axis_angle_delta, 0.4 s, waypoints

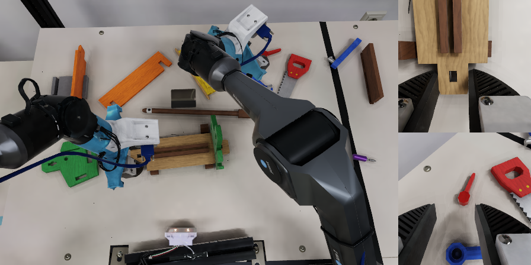R 522 -182 39, 48 -58 -66, -78 -63 0, 46. L 269 100 18, 1 -25 -97, -100 -8 2, 32. Camera 105 -31 619, 34 -1 -94, -3 -100 0

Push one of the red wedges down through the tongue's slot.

right position: 1.1 -2.9 -1.8; rotation: -0.59 0.01 -0.81 2.0; gripper: 3.8
left position: 0.0 0.0 0.0; gripper: 0.0
